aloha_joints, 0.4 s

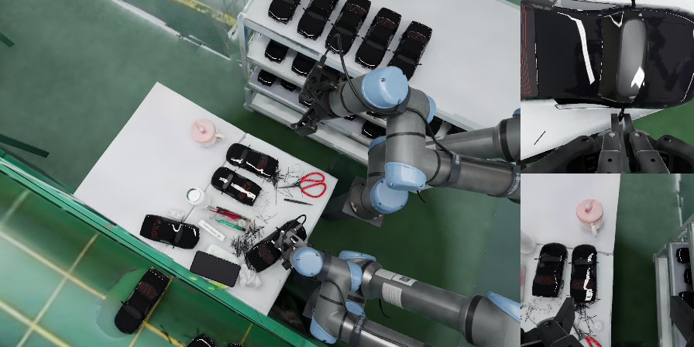R joints -73 -54 -112 -76 82 15, 379 -272 417, 48 0 -88, -2 -100 0, 88. L joints -85 -53 -156 -61 90 32, 196 94 53, 0 -1 -100, -46 -89 0, 6. Camera 352 75 1212, 7 -18 -98, -92 -40 0
[-1.480, -0.925, -2.726, -1.059, 1.570, 0.552, 0.07, -1.275, -0.951, -1.960, -1.320, 1.432, 0.268, 1.00]

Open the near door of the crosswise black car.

[-1.492, -0.906, -2.730, -1.073, 1.571, 0.252, 0.00, -1.275, -0.951, -1.960, -1.320, 1.432, 0.268, 1.00]
